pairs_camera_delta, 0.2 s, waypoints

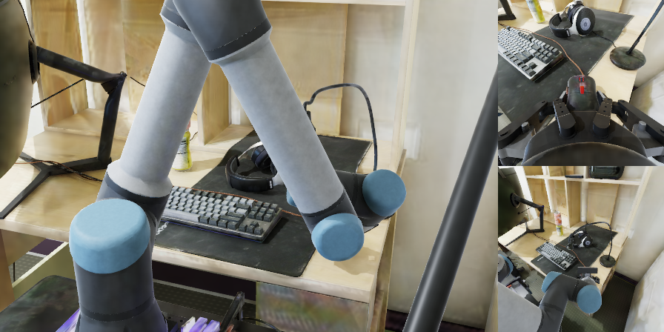R 183 147 1221, -17 37 92, 97 -9 21, 60. Camera 660, 0 -92 -39

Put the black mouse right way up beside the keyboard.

position x=-3 y=-7 z=-1 rotation rx=+0.0 ry=+0.0 rz=-0.2 grip=-40
